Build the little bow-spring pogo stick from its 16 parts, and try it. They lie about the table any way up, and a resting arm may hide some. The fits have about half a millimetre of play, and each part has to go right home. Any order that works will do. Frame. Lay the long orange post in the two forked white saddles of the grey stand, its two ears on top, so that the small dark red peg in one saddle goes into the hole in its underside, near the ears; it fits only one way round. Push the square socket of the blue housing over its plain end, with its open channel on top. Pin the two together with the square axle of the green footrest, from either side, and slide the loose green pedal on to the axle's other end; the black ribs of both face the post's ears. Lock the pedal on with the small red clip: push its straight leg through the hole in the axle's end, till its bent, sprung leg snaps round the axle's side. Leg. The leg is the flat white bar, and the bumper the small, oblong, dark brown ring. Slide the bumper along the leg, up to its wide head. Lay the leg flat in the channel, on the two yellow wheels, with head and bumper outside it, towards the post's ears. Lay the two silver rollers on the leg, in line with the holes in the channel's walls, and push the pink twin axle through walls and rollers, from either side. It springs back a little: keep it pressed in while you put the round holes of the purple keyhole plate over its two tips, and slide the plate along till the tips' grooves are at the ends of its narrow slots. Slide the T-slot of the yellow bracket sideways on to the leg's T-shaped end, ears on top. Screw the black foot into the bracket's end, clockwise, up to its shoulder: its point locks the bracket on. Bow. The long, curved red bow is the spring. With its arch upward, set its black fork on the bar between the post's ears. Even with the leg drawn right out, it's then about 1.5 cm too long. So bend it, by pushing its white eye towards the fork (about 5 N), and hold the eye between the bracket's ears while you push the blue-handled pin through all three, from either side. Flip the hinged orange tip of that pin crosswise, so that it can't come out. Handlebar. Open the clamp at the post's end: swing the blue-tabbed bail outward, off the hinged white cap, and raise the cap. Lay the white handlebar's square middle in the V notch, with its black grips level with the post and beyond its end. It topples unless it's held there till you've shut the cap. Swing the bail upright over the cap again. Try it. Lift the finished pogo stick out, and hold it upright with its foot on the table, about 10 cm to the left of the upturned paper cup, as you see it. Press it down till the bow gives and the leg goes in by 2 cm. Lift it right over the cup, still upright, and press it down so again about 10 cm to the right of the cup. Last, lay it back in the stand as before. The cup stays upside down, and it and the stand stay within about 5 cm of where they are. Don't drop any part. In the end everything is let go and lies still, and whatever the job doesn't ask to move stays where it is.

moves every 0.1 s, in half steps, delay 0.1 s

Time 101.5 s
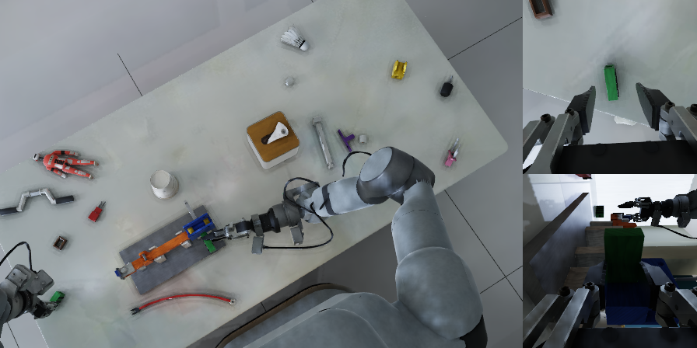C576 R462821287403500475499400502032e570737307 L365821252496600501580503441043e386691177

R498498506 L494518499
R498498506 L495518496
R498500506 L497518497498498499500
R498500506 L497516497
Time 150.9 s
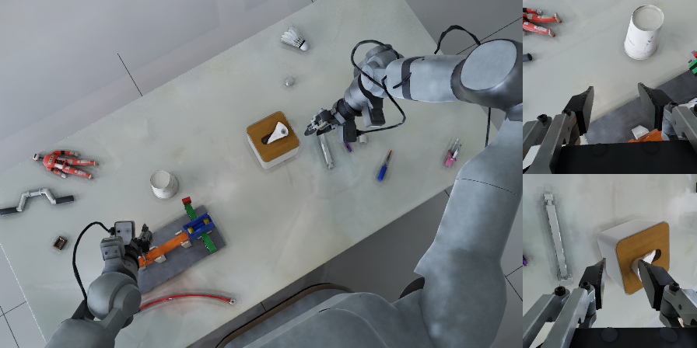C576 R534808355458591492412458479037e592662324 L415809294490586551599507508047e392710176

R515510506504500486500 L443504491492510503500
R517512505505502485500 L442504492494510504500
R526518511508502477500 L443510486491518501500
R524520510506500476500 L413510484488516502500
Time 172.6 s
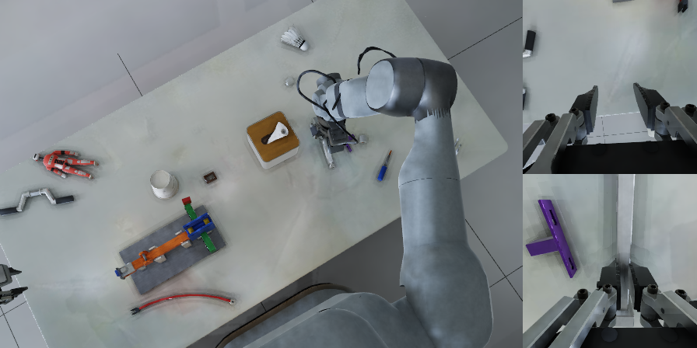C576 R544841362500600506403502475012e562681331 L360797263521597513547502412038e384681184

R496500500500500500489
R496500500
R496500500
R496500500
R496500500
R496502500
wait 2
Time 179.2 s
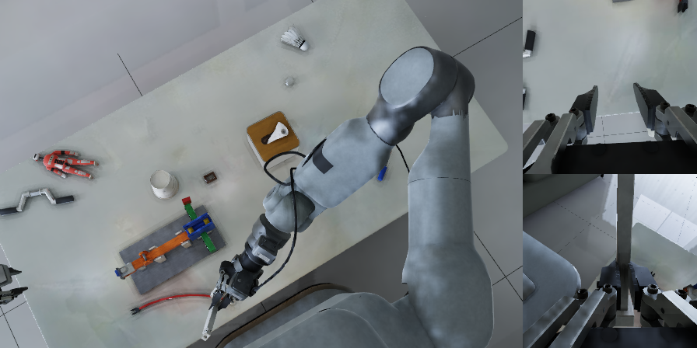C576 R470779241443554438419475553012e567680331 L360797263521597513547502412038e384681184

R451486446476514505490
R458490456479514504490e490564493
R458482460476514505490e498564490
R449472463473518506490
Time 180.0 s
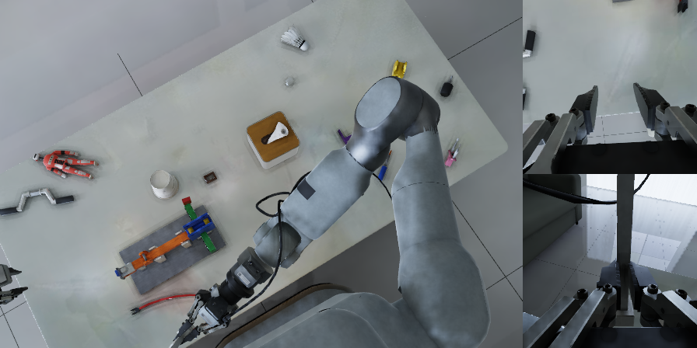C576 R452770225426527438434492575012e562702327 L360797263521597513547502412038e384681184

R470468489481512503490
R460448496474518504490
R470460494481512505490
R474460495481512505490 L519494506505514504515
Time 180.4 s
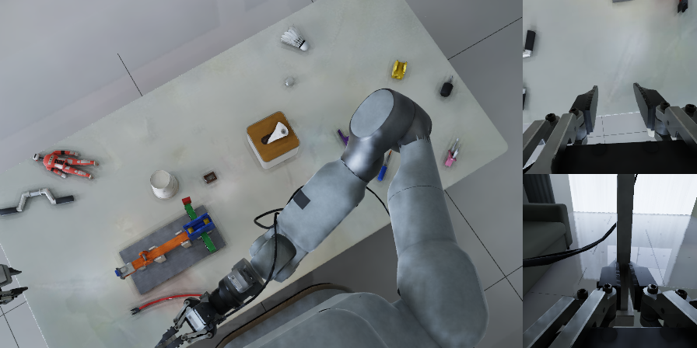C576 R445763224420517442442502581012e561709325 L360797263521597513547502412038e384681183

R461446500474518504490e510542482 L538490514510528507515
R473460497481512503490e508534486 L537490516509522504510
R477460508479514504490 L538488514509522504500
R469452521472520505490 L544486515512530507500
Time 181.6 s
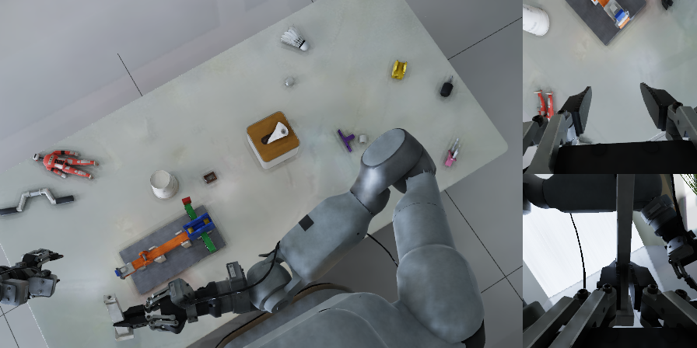C576 R430740243403485483478550584012e572732311 L387790270516596525480528406052e386678173

R506498577471526503490 L556482522515534506500
R513498575472524503490 L552484520515534506500
R510504548484516502490e543532455 L536488513509522504500
R513508545484516502490e551536443 L534488512507520503500
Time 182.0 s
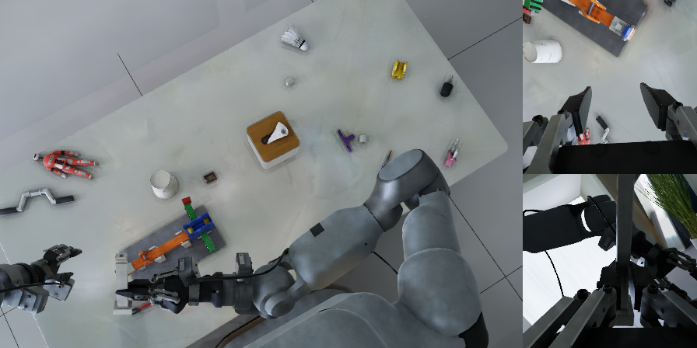C576 R432739256402482501489564576012e581739302 L397788273518594529459534415052e386678171

R521514563480520502490 L537486516510524507500e503508493
R519514556483518499490 L537488516509520504500e503508493
R523516553485516500490e543522451 L538490512510522502500
R529516558481518503490e551526437 L538490512511524505500
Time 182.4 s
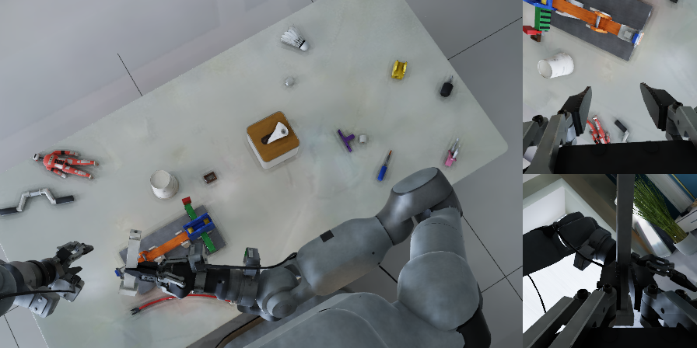C576 R435741267403482516497573568012e588744294 L403786275519593532444537426052e386679171

R528526560482520501490 L538490512509522504500
R530524557485518500490 L536490511507522503500
R535528556483518499490e540512448 L536490511508522506500
R538530558482518501490e544516434 L542490514509524504500
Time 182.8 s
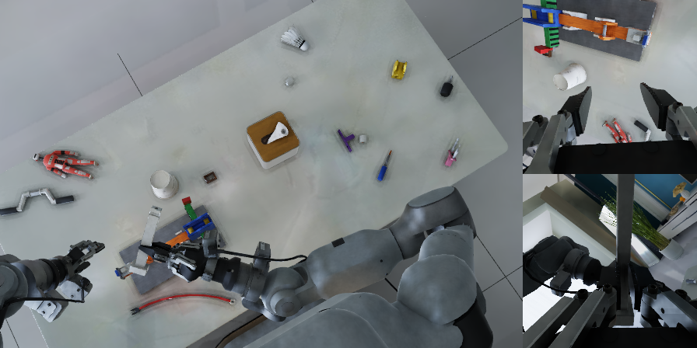C576 R442747279406484531506581558012e595747285 L409784277520592535432538438052e386679171

R524520534488512502490 L531494509506516501500
R526522535492512499490 L525494508506514502500
R537526544489516500490e530506450 L530492511507520505500
R544534549487518501490e537508433 L540490513509522504500
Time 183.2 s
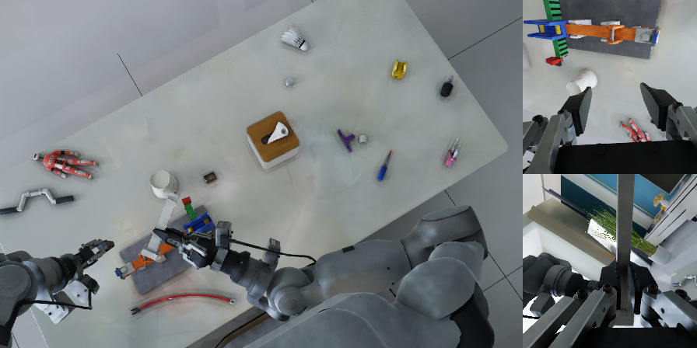C576 R448752288410487542510586550012e601749276 L415783278522591536423539449052e386679171

R530528532489512500490 L528492510506514502500
R530526531492510499490 L527494507506516502500
R542530540491514501490e527502448 L532492512509520504500
R549540543489516500490e530502430 L540490513509522504500
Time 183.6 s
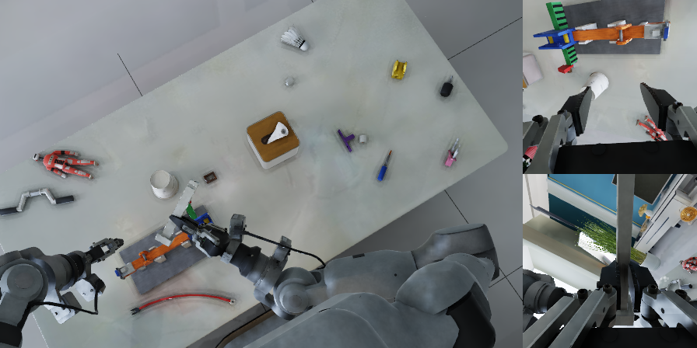C576 R455758295414490551514590542012e606749267 L420782280524589538416539461052e386679172

R534530528489512500490 L529492508506516502500e496490514
R532528527492510499490 L529492508506516502500e495488515
R540532533491514501490e517500446 L529494508507520505500
R550542537490516498490e519500430 L538492512507522503500
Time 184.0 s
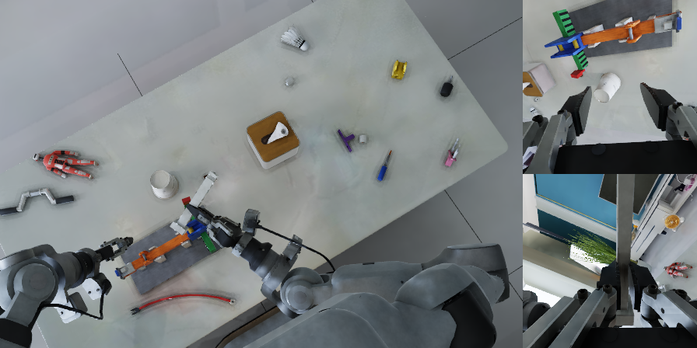C576 R463764302419494559518593534012e610749258 L425781281526589539411537474052e385678174

R534532523492510499490 L527494507506514502500
R534530523494510499490 L527494507506516502500
R543536527493512501490e509498443 L533492510507520503500
R550546530492514499490e509496428 L539490510508522506500
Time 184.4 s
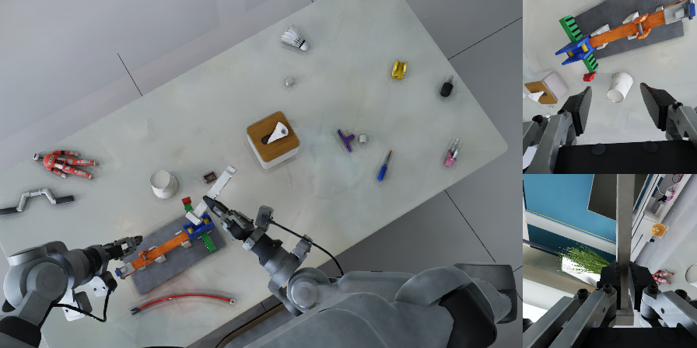C576 R471771307424498565520594527012e613749248 L430780283528587539407536487052e385678176

R536536522493510497490 L529492508506516502500e497484518
R530538517494508498490 L531492509506516502500e495480522
R534546517496508500490e492502442 L526494509508520506500
R541560520494510499490e488502427 L539492510509524504500
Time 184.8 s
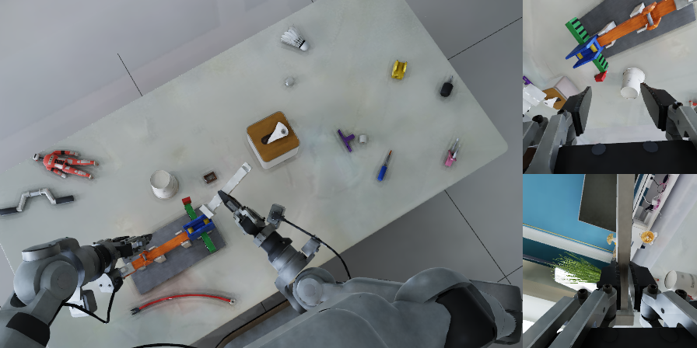C576 R478780311429501570522595521012e613749239 L436779284530586540405532502052e384676180

R530544515494508498490 L527496507504514502500
R512516507 L535494509507520505500
Re487502460 L546490515512530507500e496478535
Re483502449 L556488516511532505500e497472542
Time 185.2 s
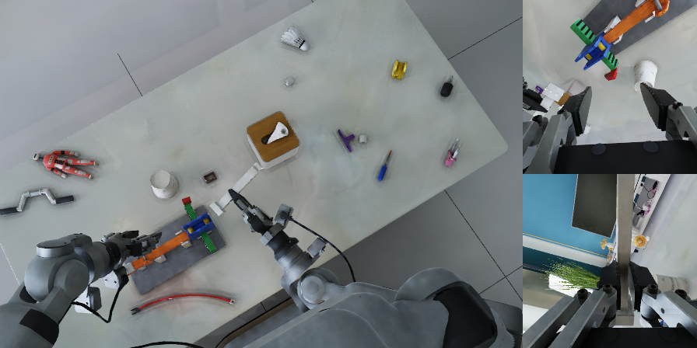C576 R481785312431504572524595518012e611749231 L443778286534585540406528519052e384675184

R504500502 L542492509508528506500
R501498503 L535494509508522506500
L522496505506512502500
Re487500470 L521496502504510502500e500474524
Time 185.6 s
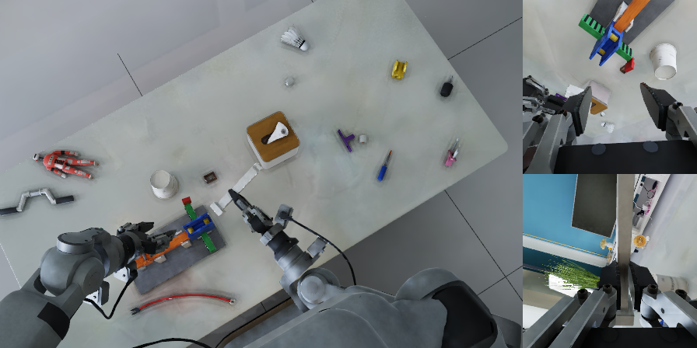C576 R482785313432504573524596517012e609749225 L449777288536584540409523534052e383671190

Re485500465 L519496506504512502500e503468529
R504500502 L520496504503512503500
L514498504503510503500
L516498503504510502500
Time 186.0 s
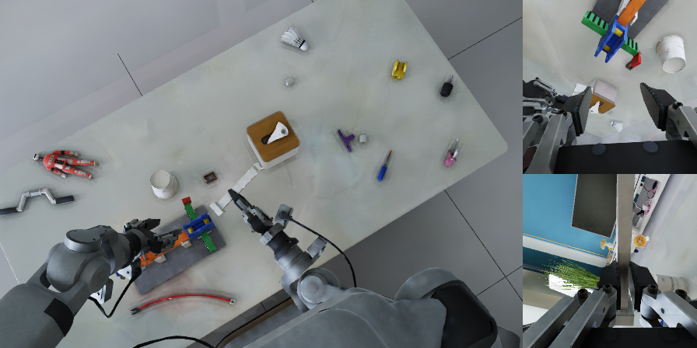C576 R482785313432504573524596517012e608749221 L452776289538584539411520542052e384668195

L518496503504510502500e502476525
Re493500486 L518496503504510502500e505470528
Re493500486 L511498500501506503500
L504500500
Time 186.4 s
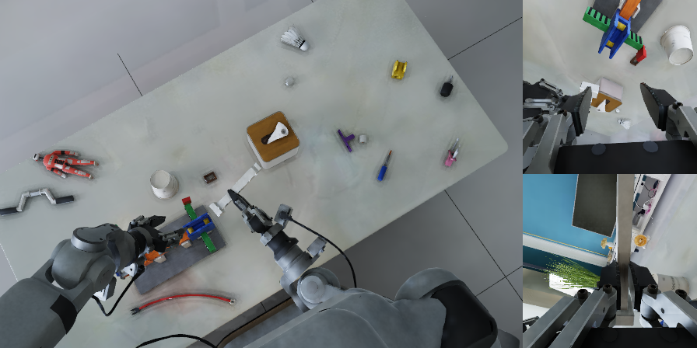C576 R482785313431504573524596517012e607749220 L454776290539584539413518547052e384665198

hold
hold
hold
L524496506506516502500
L546494514510530507500
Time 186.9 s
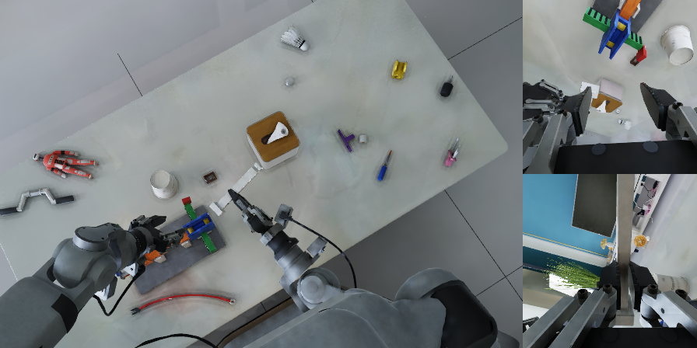C576 R482785313431504573524596518012e607749220 L456776290539584538416516551052e384664201

L556496517512534507500
L553498519512532507500
L536500511507520503500e510482543
L526508511504510502500e509488539
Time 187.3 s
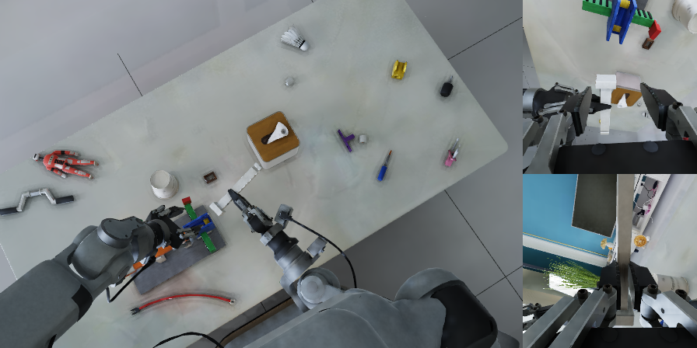C576 R482785313431504573524596518012e607749220 L465775293544582536428508568052e386662210

L515518511503506503500
L518518510502506501500
L515516506500506500500
L512512507
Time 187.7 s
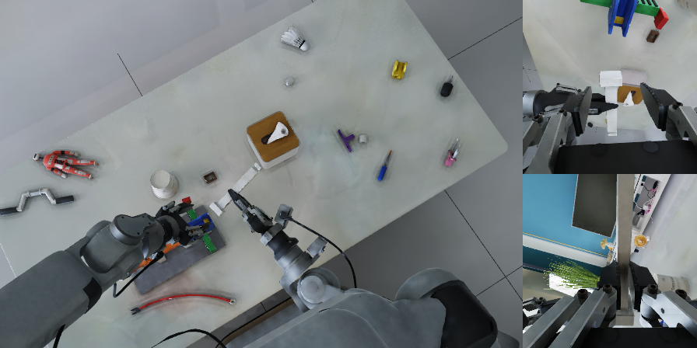C576 R482785313431504573524596518012e607749220 L468779295544583535431506572052e387662216

L512510507502504501500
L512508507
L511508509502504501500
L509508508
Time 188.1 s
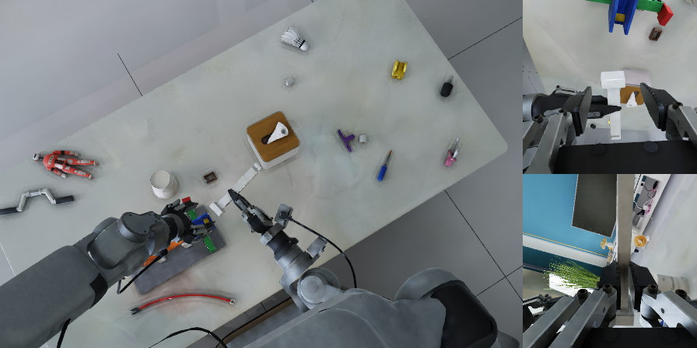C576 R482785313431504573524596518012e607749220 L470781296544583535432505573052e388663219

L507504505
L503502503
hold
hold
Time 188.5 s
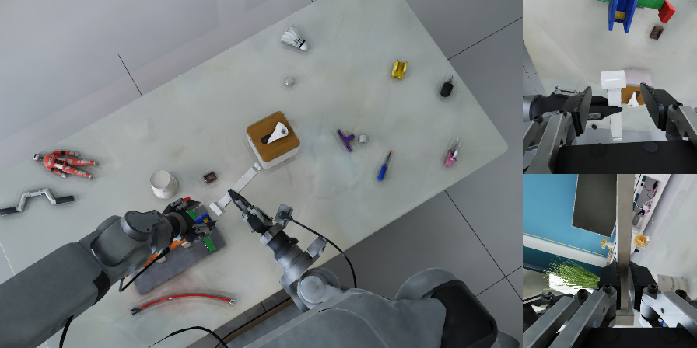C576 R482785313431504573524596518012e607749220 L471781297544583535433505574052e389664222

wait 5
L510518507
L517532512
L518536508
L512530507
L510524507
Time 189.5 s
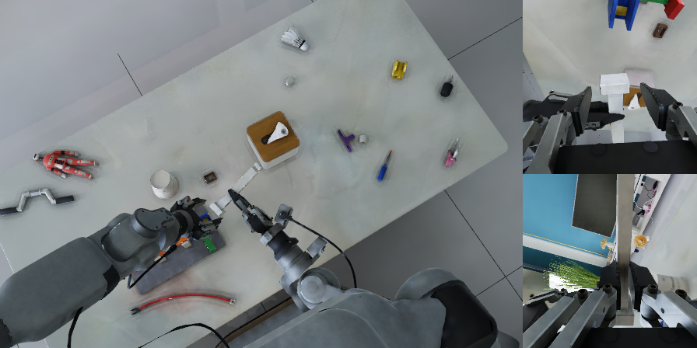C576 R482785313431504573524596518012e607749220 L474787299544583535433505574052e390667226

L505512504
L505510504
L504512506
L507514505
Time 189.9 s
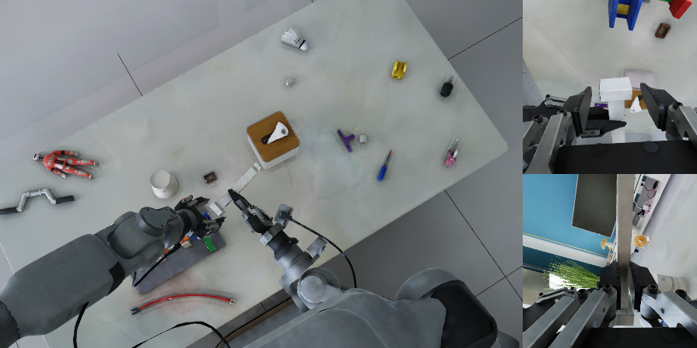C576 R482785313431504573524596518012e607749220 L475790300544583535433505574052e391669229

L507512505
L507512505
L505510504
L501506503498500499460
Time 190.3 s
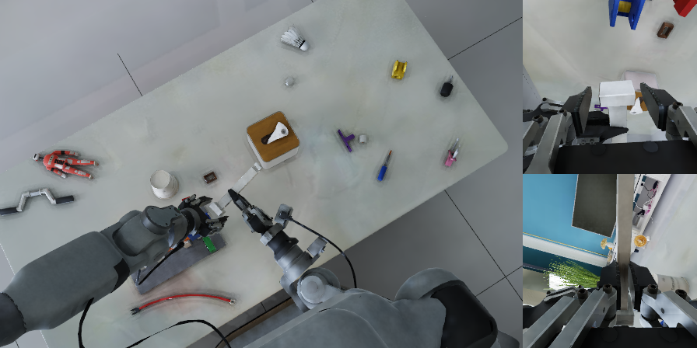C576 R482785313431504573524596518012e607749220 L477793301544583535433505574052e392671231

L499502502498500499460
L497500501500500500460
L500500500500500500467
L500500500500500500467
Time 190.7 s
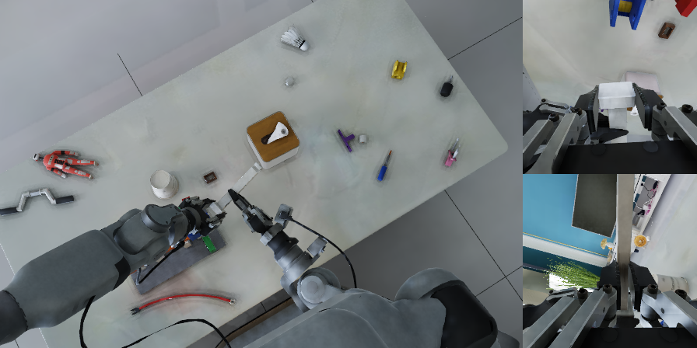C576 R482785313431504573524596518012e607749220 L477793301545583534433506574034e392671232

L498500499500500500467
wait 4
R500500500500500500514
R500500500500500500512
R500500500500500500510
hold
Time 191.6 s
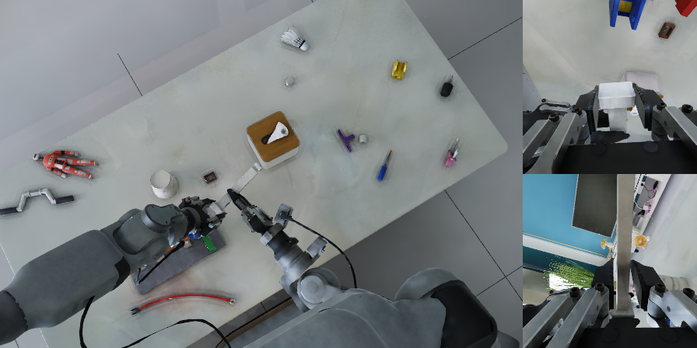C576 R482785313431504573524596518022e607749219 L477793301545583534433506574034e392671232

hold
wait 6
R512500488
R523498477
R526502474
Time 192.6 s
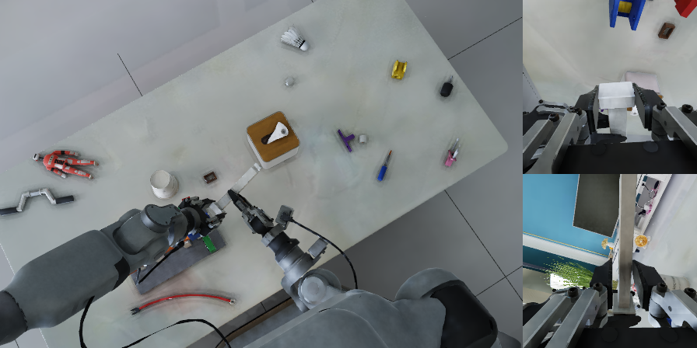C576 R483785310431503572523596518023e608748218 L477793301545583534433506574034e392671232

R521502481
R519502486e506488476
R516500489e502488475
R514500488
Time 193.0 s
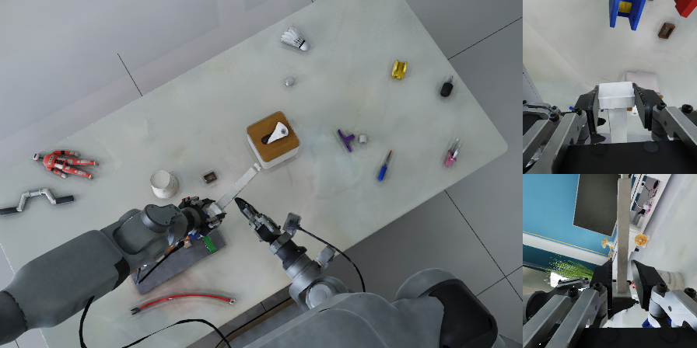C576 R487785307431503572524596518023e611745215 L477793301545583534433506574034e392671232

R513500490
R513502490
R514502493
R509502495
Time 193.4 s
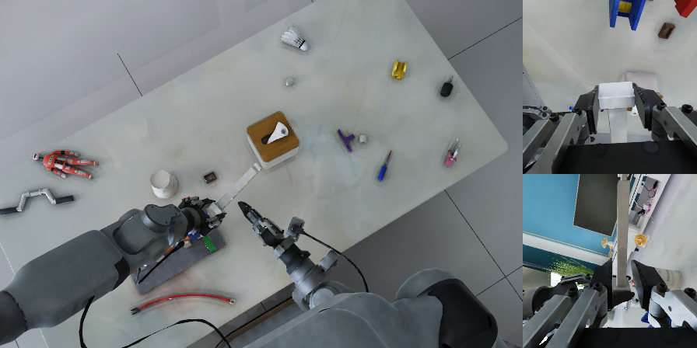C576 R488785304431503572523596518023e612743213 L477793301545583534433506574034e392671232

R506500501
R504500502
hold
R504502502
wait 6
